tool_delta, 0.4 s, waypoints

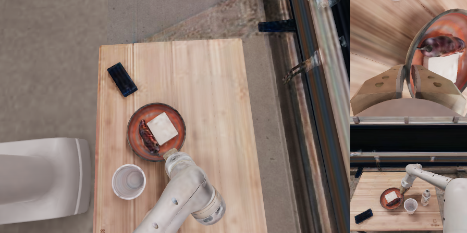R -12 739 38, -23 91 35, -50 -42 76, 9. Camera 810, 0 97 23, 100 0 0

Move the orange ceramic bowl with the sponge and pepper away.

R484396451500481540492
